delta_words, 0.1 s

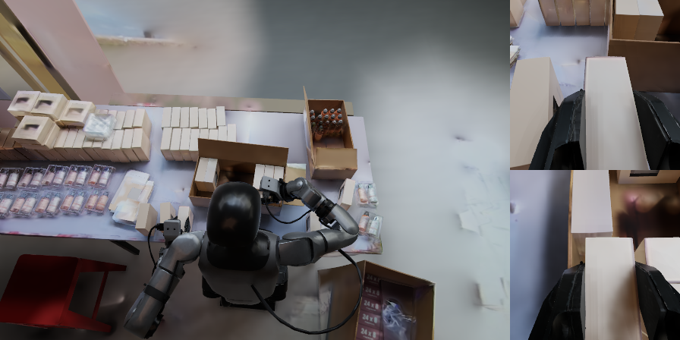R 31 959 395, -75 65 10, 13 0 99, 33. L -234 949 304, 3 37 93, 100 -1 -3, 33. Camera 1058, 1 89 46, 100 -1 0

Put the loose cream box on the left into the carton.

R left 1 down 1 near 3 tipaway 0 close 33 L left 12 up 51 near 6 tipaway 8 cw 6 tipright 2 close 33
